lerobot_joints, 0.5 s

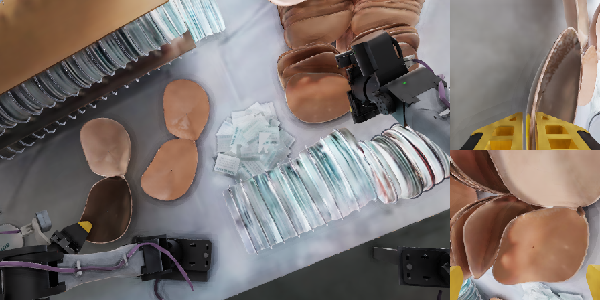R joints 28 103 74 -32 -2 97, 381 -97 109, 41 26 -87, -83 -30 -48, 92. L joints 104 112 61 -79 37 76, 53 516 58, 70 -36 -61, 34 -58 74, 5. Camera 54 20 932, 21 18 -96, 4 -98 -17
{"right_j1.pos": 28.1, "right_j2.pos": 102.6, "right_j3.pos": 73.8, "right_j4.pos": -32.2, "right_j5.pos": -2.2, "right_j6.pos": 97.5, "right_grip.pos": 99, "left_j1.pos": 103.5, "left_j2.pos": 112.4, "left_j3.pos": 61.1, "left_j4.pos": -79.0, "left_j5.pos": 36.9, "left_j6.pos": 75.6, "left_grip.pos": 5}

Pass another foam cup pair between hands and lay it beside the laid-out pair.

{"right_j1.pos": 27.0, "right_j2.pos": 103.4, "right_j3.pos": 71.0, "right_j4.pos": -29.4, "right_j5.pos": -0.1, "right_j6.pos": 97.5, "right_grip.pos": 100, "left_j1.pos": 104.8, "left_j2.pos": 116.8, "left_j3.pos": 63.4, "left_j4.pos": -82.8, "left_j5.pos": 38.4, "left_j6.pos": 74.6, "left_grip.pos": 0}
